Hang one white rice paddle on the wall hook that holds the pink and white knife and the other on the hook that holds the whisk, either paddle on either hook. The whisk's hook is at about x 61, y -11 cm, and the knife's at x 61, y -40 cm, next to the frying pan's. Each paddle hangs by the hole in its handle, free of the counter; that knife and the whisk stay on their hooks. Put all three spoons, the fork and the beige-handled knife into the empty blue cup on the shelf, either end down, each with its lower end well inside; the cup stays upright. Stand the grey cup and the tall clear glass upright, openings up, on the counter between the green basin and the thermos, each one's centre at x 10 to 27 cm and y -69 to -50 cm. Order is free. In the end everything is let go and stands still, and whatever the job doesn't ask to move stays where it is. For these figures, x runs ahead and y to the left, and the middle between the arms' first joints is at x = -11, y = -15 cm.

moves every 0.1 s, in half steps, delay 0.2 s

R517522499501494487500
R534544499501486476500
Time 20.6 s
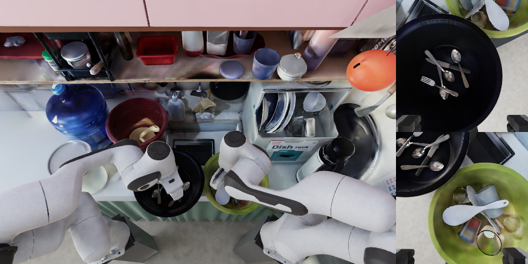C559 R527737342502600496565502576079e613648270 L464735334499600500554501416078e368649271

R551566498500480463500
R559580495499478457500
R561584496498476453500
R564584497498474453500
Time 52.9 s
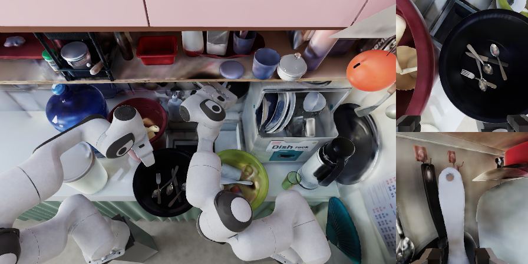C559 R529705443563521575574510434027e515689290 L435729365499600500554501416078e368649269

hold
R499496498
R500496496
R501496497
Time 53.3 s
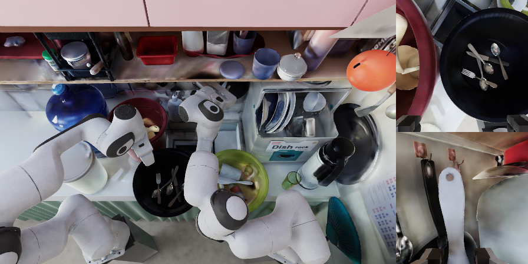C559 R529707444565519574574509433027e514691291 L435729365499600500554501416078e369649270

R503496497
R503496497
R503498497
R501498497
R500500496
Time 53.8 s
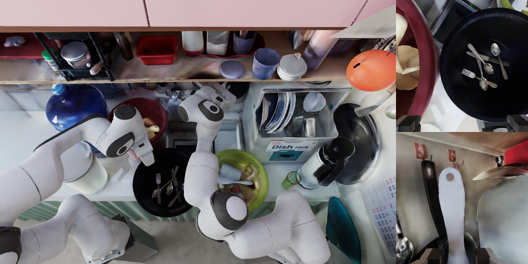C559 R529706444565519574574510433027e514691291 L435729365499600500554501416078e369649270

R500502496
R500502496
R522490510
R546478526
R546478526
R560470540
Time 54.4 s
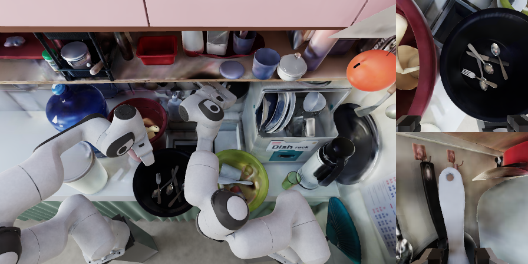C559 R531705444565519573573511432027e514690292 L435729365499600500554501416078e369649270

R564468549497494499500
R550474542499492498500
R550474542498492496500
R545476540498492496500
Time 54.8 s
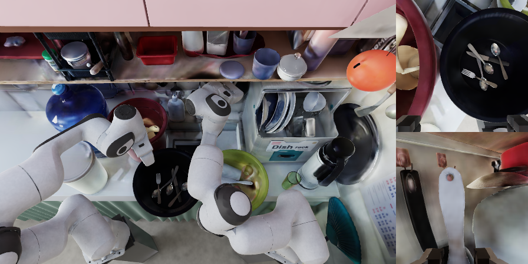C559 R540700449566520572572512431027e515688296 L435729365499600500554501416078e369649270

R540476537498494494500
R529482533498494494500
R523484534498494494500
R517486534498492494500
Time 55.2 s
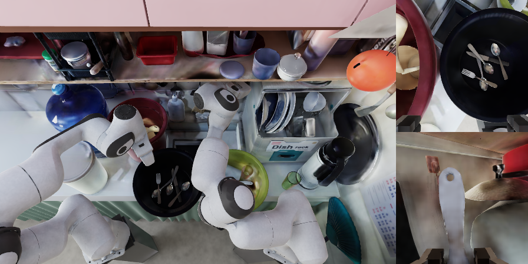C559 R546698452566521572572512431027e517686299 L435729365499600500554501416078e369649270

R514488533499492494500
R514490533500492496500
R510492528500494496500
R505494528498494494500
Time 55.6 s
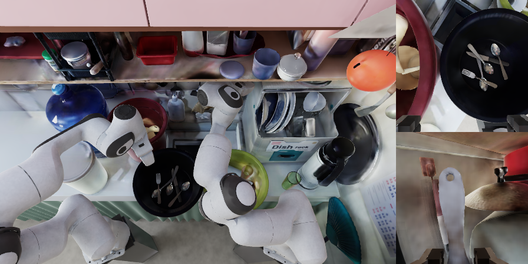C559 R550696455566521572572512431027e518685302 L435729365499600500554501416078e369649270

R504496529498494494500
R505498533498492494500
R505500533498492494500
R504502529498492496500
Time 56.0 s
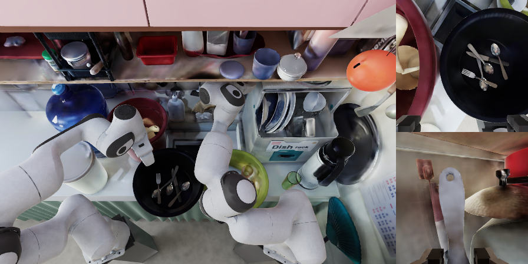C559 R551695456566520572572512431027e518685304 L435729365499600500554501416078e368649270

R499502524498492496500
R496502521498494496500
R493502518498494496500
R493502518498494494500
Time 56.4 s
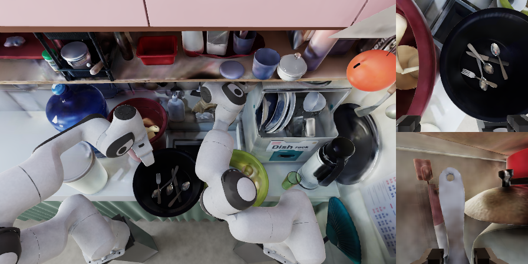C559 R552695458566520573572512431027e519685306 L435729365499600500554501416078e368649270

R496502517498494496500
R501502513
R501500506
hold
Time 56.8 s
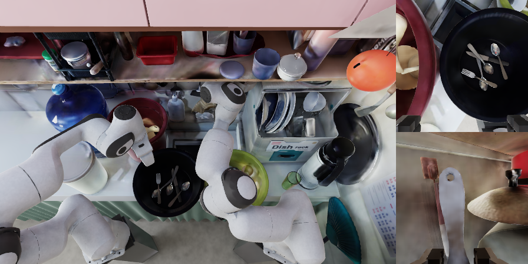C559 R551695460564519574574511433027e519685307 L435729365499600500554501416078e368649270

hold
hold
hold
R500502496
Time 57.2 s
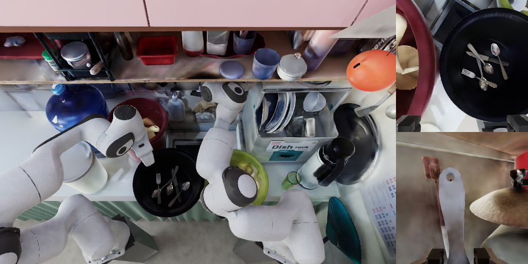C559 R551695460564520574574510434027e519684307 L435729365499600500554501416078e368649270

R500502496
R500502496
R500502496
R500502496
R500500496
R504502498
R509504501
R510504504
R512504508
R511506511
R510506513
R508508514
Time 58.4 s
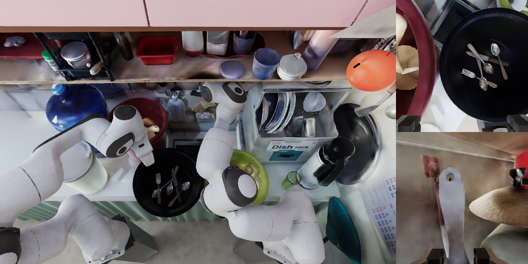C559 R552696460564520574574510433027e519684308 L435729365499600500554501416078e368649270

R506508515
R505508517
R503508518
R503506518
